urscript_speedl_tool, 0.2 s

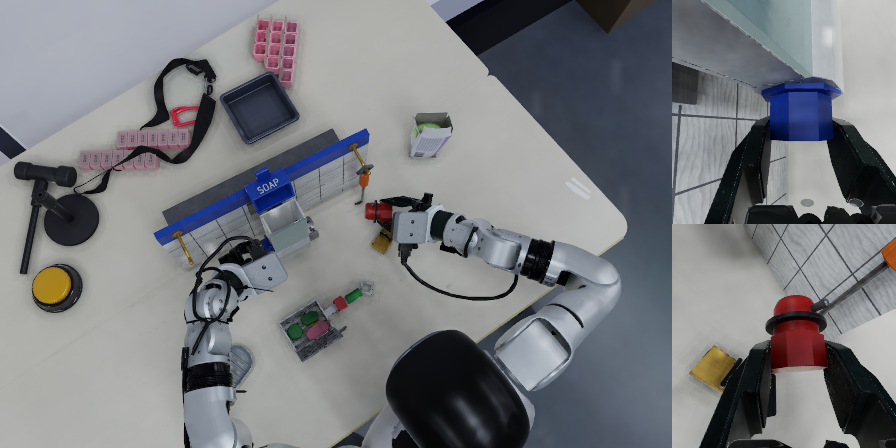R 85 1074 349, -79 49 37, 10 -49 87, 32. L -125 1059 272, 35 68 64, 41 50 -76, 37. Camera 1139, 0 96 29, 100 0 0

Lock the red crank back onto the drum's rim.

speedl(in_tool([0.092, -0.026, 0.044, -0.14, 0.67, -1.15]), a=5) # right
rq_move(255) # right
speedl(in_tool([0.000, 0.000, 0.000, 0.00, 0.00, 0.00]), a=5) # left
rq_move(255) # left
